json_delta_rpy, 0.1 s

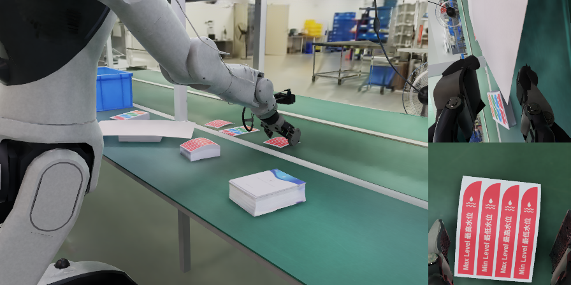R 656 -122 9, 66 1 -75, 8 -99 6, 103. L 151 358 63, 72 -61 -34, -30 16 -94, 34. Camera -267 -864 370, 60 73 -31, 77 -64 0

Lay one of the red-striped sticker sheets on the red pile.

{"right": {"position": {"x": 0.2, "y": -0.3, "z": -1.3}}, "left": {"position": {"x": 1.8, "y": -1.1, "z": 15.2}, "rotation": {"roll": -1.9, "pitch": 1.7, "yaw": 0.8}}}
